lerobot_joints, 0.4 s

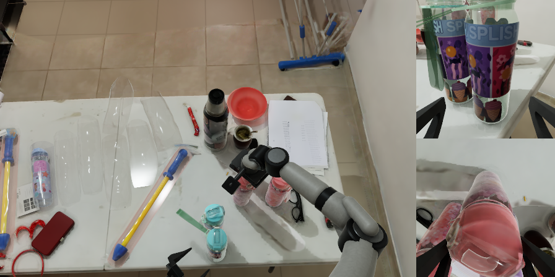R joints -61 32 -64 -84 -23 -6 -76, 498 -86 227, 1 1 -100, 68 74 1, 64. L joints 20 62 -44 -104 10 -45 1, 258 78 93, 66 -75 -7, -75 -66 -1, 87. Camera 20 31 1354, 48 1 -88, 0 -100 -1
{"right_j1.pos": -60.6, "right_j2.pos": 32.4, "right_j3.pos": -64.4, "right_j4.pos": -83.9, "right_j5.pos": -23.3, "right_j6.pos": -5.8, "right_j7.pos": -75.7, "right_grip.pos": 71, "left_j1.pos": 19.6, "left_j2.pos": 61.8, "left_j3.pos": -43.8, "left_j4.pos": -104.1, "left_j5.pos": 9.8, "left_j6.pos": -45.2, "left_j7.pos": 0.8, "left_grip.pos": 96}

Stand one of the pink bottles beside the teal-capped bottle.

{"right_j1.pos": -60.7, "right_j2.pos": 32.5, "right_j3.pos": -64.2, "right_j4.pos": -84.1, "right_j5.pos": -23.0, "right_j6.pos": -5.7, "right_j7.pos": -76.2, "right_grip.pos": 61, "left_j1.pos": 19.6, "left_j2.pos": 61.8, "left_j3.pos": -43.8, "left_j4.pos": -104.1, "left_j5.pos": 9.8, "left_j6.pos": -45.2, "left_j7.pos": 0.7, "left_grip.pos": 98}
